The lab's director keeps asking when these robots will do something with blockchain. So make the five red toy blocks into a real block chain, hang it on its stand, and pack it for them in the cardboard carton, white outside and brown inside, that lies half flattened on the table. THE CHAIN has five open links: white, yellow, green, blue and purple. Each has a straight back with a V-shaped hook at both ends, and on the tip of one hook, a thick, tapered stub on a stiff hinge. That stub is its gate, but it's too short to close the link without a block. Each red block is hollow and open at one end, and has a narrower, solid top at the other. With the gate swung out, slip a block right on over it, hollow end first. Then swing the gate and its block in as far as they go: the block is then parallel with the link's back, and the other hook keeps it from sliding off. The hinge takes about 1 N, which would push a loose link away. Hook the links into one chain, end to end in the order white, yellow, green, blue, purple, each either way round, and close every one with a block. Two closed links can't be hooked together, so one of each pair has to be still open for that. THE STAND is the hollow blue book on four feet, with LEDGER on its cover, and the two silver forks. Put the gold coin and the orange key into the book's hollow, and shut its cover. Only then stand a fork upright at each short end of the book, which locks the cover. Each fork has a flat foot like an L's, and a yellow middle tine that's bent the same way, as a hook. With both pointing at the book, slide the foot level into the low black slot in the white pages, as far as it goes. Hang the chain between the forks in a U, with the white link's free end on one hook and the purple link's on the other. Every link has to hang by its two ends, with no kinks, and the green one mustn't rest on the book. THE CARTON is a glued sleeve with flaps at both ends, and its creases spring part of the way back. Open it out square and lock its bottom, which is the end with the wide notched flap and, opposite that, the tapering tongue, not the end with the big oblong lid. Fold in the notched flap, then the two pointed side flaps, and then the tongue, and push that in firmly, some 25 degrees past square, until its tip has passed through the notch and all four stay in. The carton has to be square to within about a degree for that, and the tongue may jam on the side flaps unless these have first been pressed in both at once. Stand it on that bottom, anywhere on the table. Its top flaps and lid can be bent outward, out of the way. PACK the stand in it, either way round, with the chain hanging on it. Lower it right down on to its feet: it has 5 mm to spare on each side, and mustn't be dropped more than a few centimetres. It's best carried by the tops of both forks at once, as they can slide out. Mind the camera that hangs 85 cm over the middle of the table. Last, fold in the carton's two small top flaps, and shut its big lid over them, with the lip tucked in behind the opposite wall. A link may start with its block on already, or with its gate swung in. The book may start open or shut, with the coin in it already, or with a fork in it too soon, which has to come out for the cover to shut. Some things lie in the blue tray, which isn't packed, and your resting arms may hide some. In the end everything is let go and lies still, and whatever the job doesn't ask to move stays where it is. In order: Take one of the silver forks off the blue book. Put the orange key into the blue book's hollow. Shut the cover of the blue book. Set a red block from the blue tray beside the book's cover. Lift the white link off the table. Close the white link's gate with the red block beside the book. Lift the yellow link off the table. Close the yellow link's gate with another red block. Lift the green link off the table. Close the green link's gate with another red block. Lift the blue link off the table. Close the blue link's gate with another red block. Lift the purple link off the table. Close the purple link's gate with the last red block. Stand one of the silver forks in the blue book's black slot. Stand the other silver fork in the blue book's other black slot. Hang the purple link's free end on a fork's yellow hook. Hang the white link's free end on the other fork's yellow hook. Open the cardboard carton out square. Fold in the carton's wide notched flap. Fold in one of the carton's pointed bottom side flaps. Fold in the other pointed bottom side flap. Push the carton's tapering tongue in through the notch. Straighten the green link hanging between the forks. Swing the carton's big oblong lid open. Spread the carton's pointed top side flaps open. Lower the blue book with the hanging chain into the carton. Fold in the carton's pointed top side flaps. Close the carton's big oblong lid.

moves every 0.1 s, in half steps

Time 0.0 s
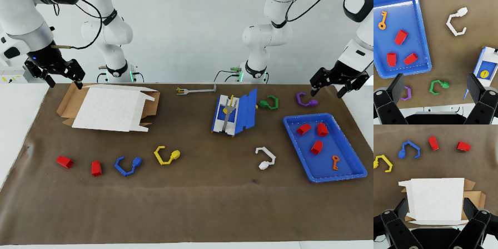C554 R409630381504600504401504512088e406585494 L618636378496600501400496506087e613587495

R524510510498496498460 L478516502504502498460
R550520520494492498460 L454532502508504498460
R574532530492488496460 L434548504514504496460
R590536542490488494460 L420556504516504494469
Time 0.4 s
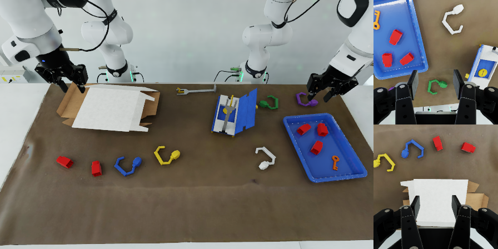C554 R415633381504600503400504508050e407585496 L612640378496600504401496509049e612587493

R590534550488488492460 L422556506518502494485
R588532556488490492460 L426556506518502492492
R586532558488490492470 L430554508518502490500
R588534558488490492486 L430552506516504490500
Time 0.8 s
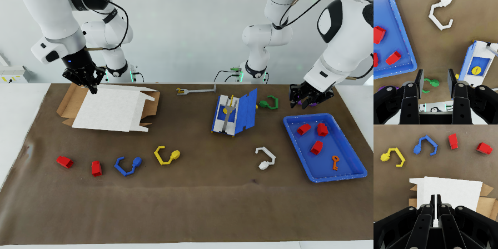C554 R428638386506600499400506500003e409583504 L599649378497599513401496512037e610589488

R568526546490494492495 L448536504512502490500
R568528546490494492500 L448534504512502490500
R572530546488494490500 L444536504514502490500
R582534548488492490500 L436540502516502490500
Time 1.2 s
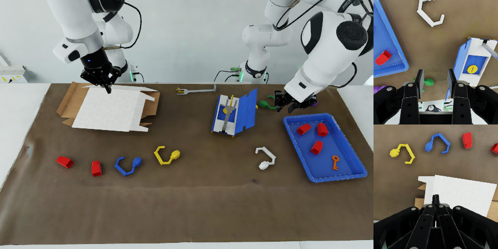C554 R438643390509599496401509494000e409583510 L590656380500598519401497514037e608590484

R566526544490494492500 L448532498512502492500
R568526546490494494500 L444534494512502490500
R572526546490494492500 L442536496514502490500
R582530548488492490500 L434540498516502490500
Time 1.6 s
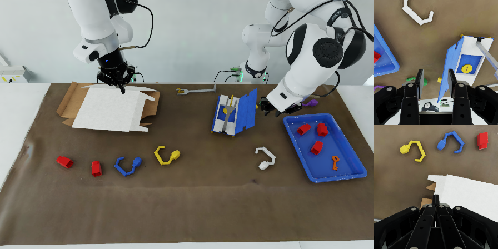C554 R449647394512599493401511488000e410583515 L581662380502597526401498516037e606593479

R564524542490496492500 L446532496512502490500
R564524544490496492500 L444536494512502490500
R568524544488494492500 L442536494514502490500
R578528546488492492500 L434540496516502490500
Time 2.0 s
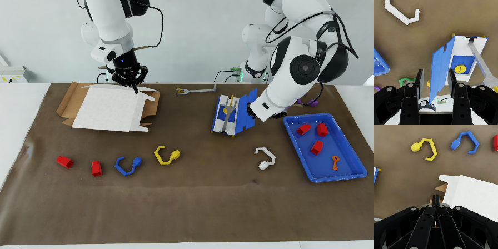C554 R459652398514598489402512483000e410583519 L572669381504595532402498518037e603597472

R562522542490494494500 L446532494512502492500
R564524544490496494500 L442536492512502492500
R568524542488496494500 L440538494512502492500
R578528546486494492500 L432540494514502490500
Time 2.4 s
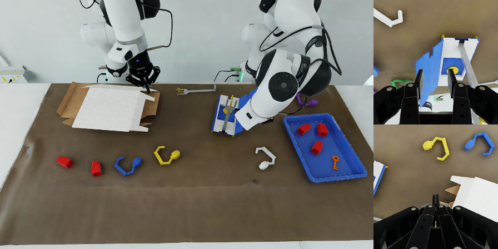C554 R470656402516598486404513477000e411583521 L562676382506592538402498520037e600602466

R562522542490496494500 L444532494512502490500
R560522542490496494500 L444536494512502490500
R564522542488494492500 L444542494512502492500
R574526544488492492500 L440546496514502492500
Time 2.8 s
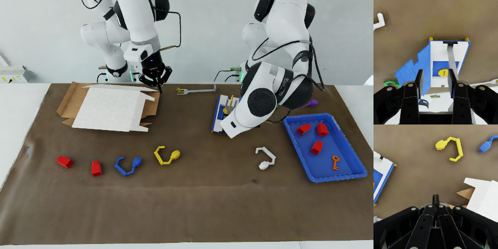C554 R480660407519597482405513471000e411583523 L554682382509589544403498522037e595609459

R558522540490496494500 L452536494510502492500
R560522542490496494500 L460542496510502492500
R564522540488496494500 L468546500512502492500
R574526542488494492500 L472552504512502492500
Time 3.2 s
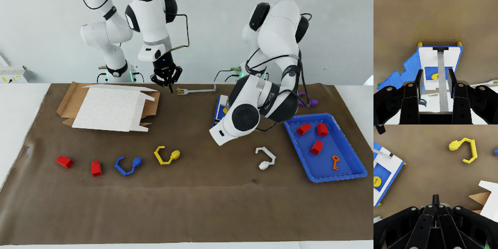C554 R491664411521595478407513466000e412584524 L547690383511586550403498524037e591616454

R558522536490496494500 L478542502510502492500
R560524536492494494500 L486540504508502492500
R566528534490494494500 L492538506508502492500
R578532536490492494500 L496540508508502492500
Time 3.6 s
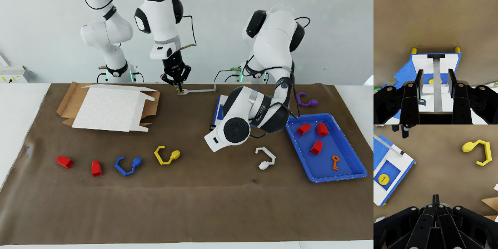C554 R500668416523594475409512460000e413584524 L545697384512583554403497526037e589621450

R566528530492494494500 L498528506506502492500
R568532528492494496500 L498516502504502494500
R570532524490494496500 L498504500500502494500
R580538526488492496500 L500496498
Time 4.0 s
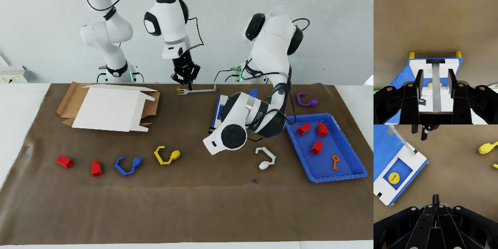C554 R511672421527592472411512456000e415584523 L545701385513582556403497526037e589623449

R564532520490494498500 L500492498498500494500
R566534522490494498500 L500492498498500494500
R568532522490494498500 L500494498498500494500
R580536526488492498500 L500494498500500494500
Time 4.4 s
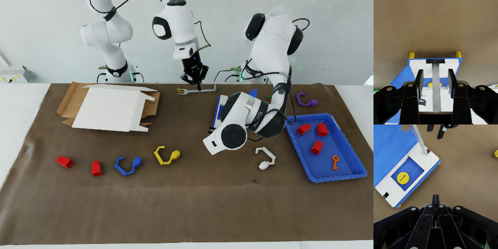C554 R521676426529591469413511451000e417584519 L545701385513582556403497526037e589623449

R564530520490494498500 L500494498500500494500
R568530516490494498500 L500494498500500494500
R572528512488492498500 L500496498498500494500
R584530516488492498500 L500498498498500494500
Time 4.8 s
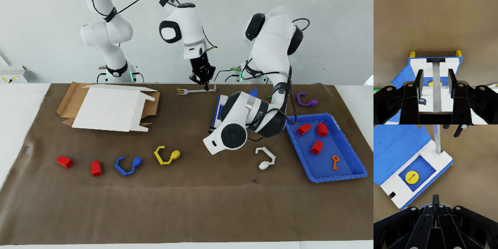C554 R530681430529589465416507447000e420584515 L545700385513582556403498526037e589623449

R572522512492494496500
R578522514494492494500
R582522512492492494500
R592528518492490494500
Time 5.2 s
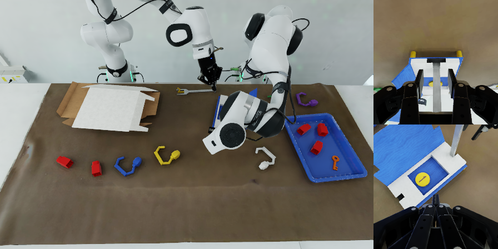C554 R539686434531586460418503443000e423585507 L545700385514582556403499526037e588623449

R580522516496492494500
R582524516498492494500
R580522516496492496500
R578522520494494496500
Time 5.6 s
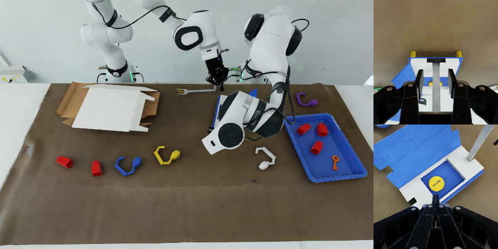C554 R549689437534584459421502438000e427588496 L545700385515582556403500526037e588624449

R572522518496494498500
R552514508
R544512504
R538508500496500498500
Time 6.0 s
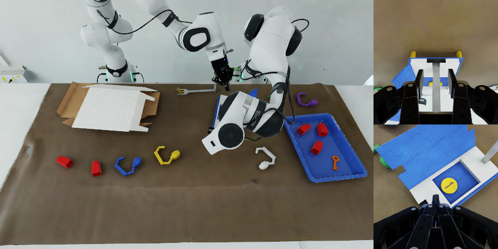C554 R556692440536584459423501436000e430591489 L545700385515582556403500526037e588624449

R536506500
R534506502496500498500
R532506502496498498500
R530506500
